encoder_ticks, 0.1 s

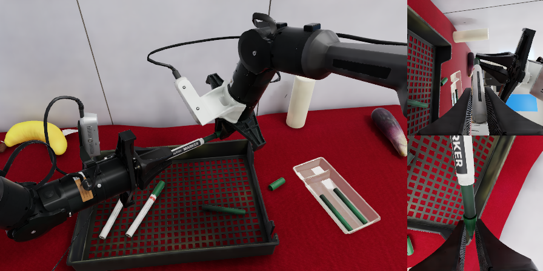R joints 27 122 -100 1 53 -89, 437 -55 151, 28 23 -93, 83 43 35, 9. L joints -15 113 -38 46 -64 -98, 366 59 165, 54 -82 -17, 2 -19 98, 13. Camera -16 6 570, 73 -4 -69, -8 -100 -3
2359,3436,908,2058,2653,1033,9,1880,3334,1614,2567,1317,929,13

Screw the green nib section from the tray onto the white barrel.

2386,3436,901,2054,2664,1060,0,1880,3334,1614,2567,1317,929,0
